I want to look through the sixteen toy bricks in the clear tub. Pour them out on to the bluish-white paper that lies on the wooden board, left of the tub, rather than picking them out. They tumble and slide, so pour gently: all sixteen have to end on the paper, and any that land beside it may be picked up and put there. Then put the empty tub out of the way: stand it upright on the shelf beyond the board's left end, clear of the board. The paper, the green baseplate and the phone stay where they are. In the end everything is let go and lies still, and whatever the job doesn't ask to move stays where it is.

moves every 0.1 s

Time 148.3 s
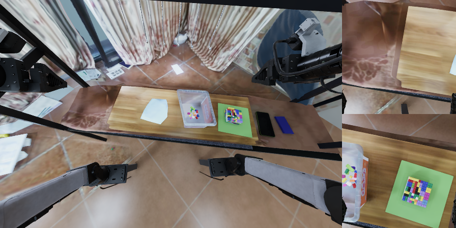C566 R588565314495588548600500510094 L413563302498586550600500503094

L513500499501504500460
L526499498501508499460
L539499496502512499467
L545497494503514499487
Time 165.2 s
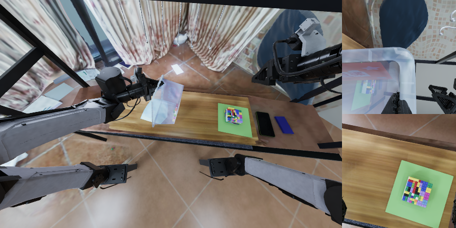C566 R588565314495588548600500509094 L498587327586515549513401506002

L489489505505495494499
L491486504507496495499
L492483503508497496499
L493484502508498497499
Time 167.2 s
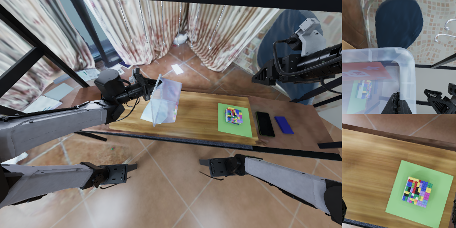C566 R588565314495588548600500509094 L496587329584511553509401507002

L497489499505499499499
L497489499505499499499
L498489499505499499499
L498489499505499499499
L498489499505499499499
L498489498505500499499
L498489498504500499499
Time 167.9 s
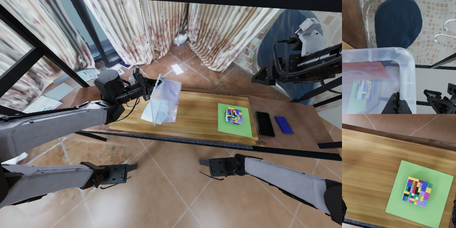C566 R588565314495588548600500509094 L496587329584510553508401506002

L498490498504500499499
L498490498504500499499
L496491503503502496499
L493493508502504494499
L489495509502503492499
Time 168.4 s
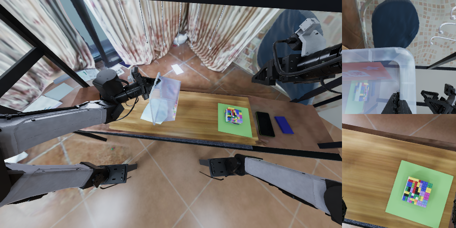C566 R588565314495588548600500509094 L493587331584508554506400506002

L490499506501504491499
L492495501501504490499
L493494497502505491499
L494495496501504492499
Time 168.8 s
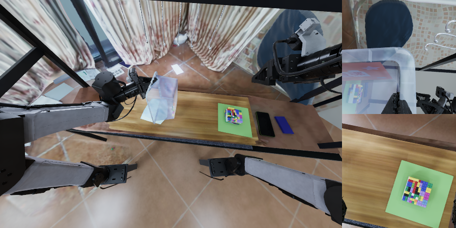C566 R588565314495588548600500509094 L490588333584502554499400507002

L494497497501504493499
L495498497501503494499
L495498497500503495499
L497498497500503495499
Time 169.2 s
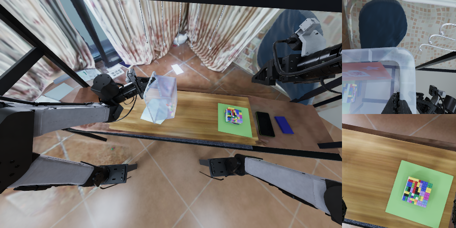C566 R588565314495588548600500509094 L488587333584497553492401507002

L498498497500503495499
L499500497500503496499
L498501497499503496499
L498500497500502496499
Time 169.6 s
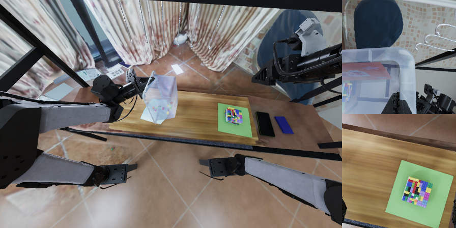C566 R588565314495588548600500509094 L488587333585494553488401507002

L498500497500502496499
L498501497499502496499
L498502498499502496499
L497502498499502497499
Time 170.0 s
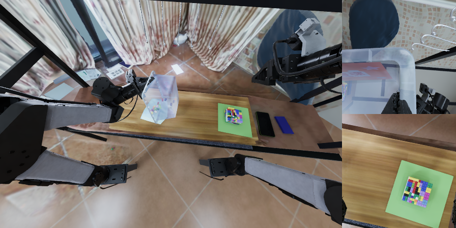C566 R588565314495588548600500509094 L487587333584490553484402507002

L498503498499502497499
L498503498499502497499
L498503498499502496499
L497504498499501496499
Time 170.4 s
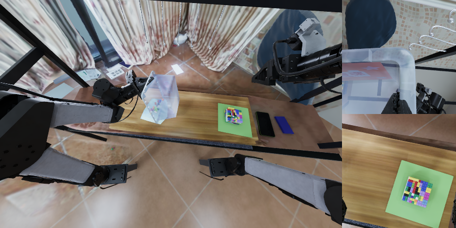C566 R588565314495588548600500509094 L487587333584487552480402508002

L497503498499501496499
L496503499498501496499
L495503501498501496499
L493505503497502495499
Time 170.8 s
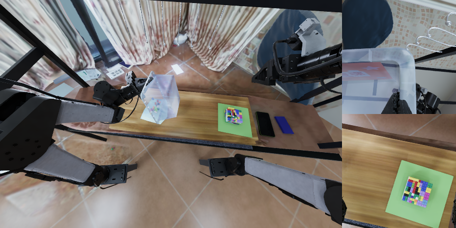C566 R588565314495588548600500509094 L485588334584485553476403509002

L492506504496502495499
L492504506495503495499
L493499507495503494499
L496491499501502496499
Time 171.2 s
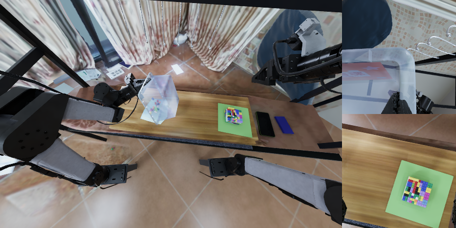C566 R588565314495588548600500509094 L483590335583484553472405515002

L500485492506500498499
L502478484512499501499
L503475478514498502499
L503469475517496503499
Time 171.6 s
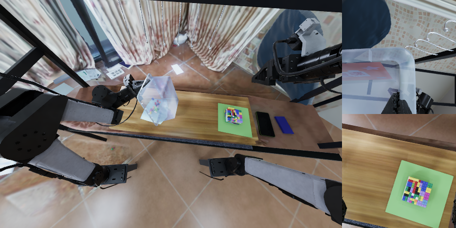C566 R588565314495588548600500509094 L482589332583483553472405512002

L506463474520495503499
L507464474521495503499
L506468475520495504499
L504474481517495503499
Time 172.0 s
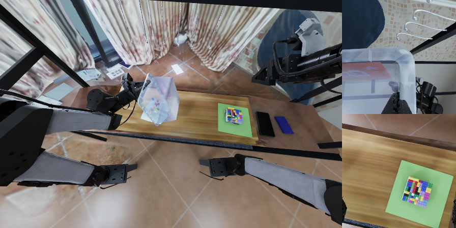C566 R588565314495588548600500509094 L484582325583478552476403498002

L503478485515495503499
L503481488513496502499
L503483488511496502499
L503483488511497501499
